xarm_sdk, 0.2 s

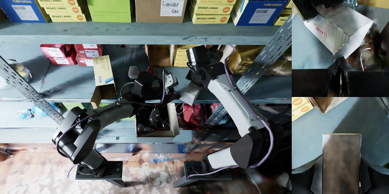R 356 -211 56, 62 -39 -68, -55 -83 -3, 55. L 280 -110 36, 19 -97 -15, -98 -20 2, 0. Camera -119 41 679, 52 -1 -85, 0 -100 1
right.set_servo_cartesian([355.7, -211.4, 55.6, -177.5, -47.4, -35.4])
right.set_gripper_position(539)
left.set_servo_cartesian([280.4, -110.4, 35.5, 171.8, -81.2, -70.6])
left.set_gripper_position(0)

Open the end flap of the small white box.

right.set_servo_cartesian([356.8, -198.6, 50.8, -179.7, -45.9, -30.3])
right.set_gripper_position(149)
left.set_servo_cartesian([271.6, -139.0, 34.2, 177.9, -81.6, -75.1])
